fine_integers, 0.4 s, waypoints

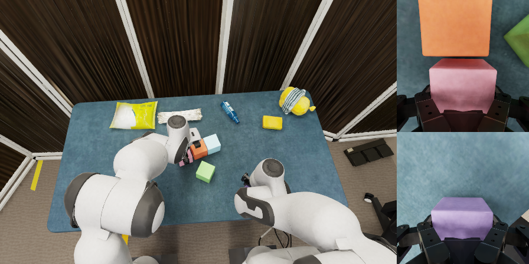R 295 -246 74, 1 1 -100, -75 -66 -1, 66. L 499 59 51, -2 0 -100, -96 -28 2, 66. Camera 67 -1 1129, 46 -2 -89, -8 -100 -2
29488,-24576,7376,-28528,12888,-139,6648,49903,5905,5067,25110,-18750,-257,6573

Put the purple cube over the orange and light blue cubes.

29708,-24548,9230,-28572,12967,-13,5365,50932,5515,4373,25164,-18859,-94,5294
